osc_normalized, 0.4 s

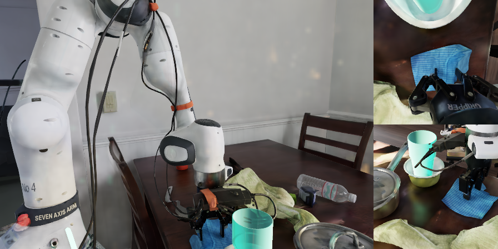R 339 -225 10, 2 -1 -100, -80 60 -2, 61. Camera -139 -618 475, 69 69 -20, 70 -71 -4

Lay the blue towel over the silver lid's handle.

[-0.004, 0.007, 0.037, -0.001, -0.002, 0.003, 0.00]
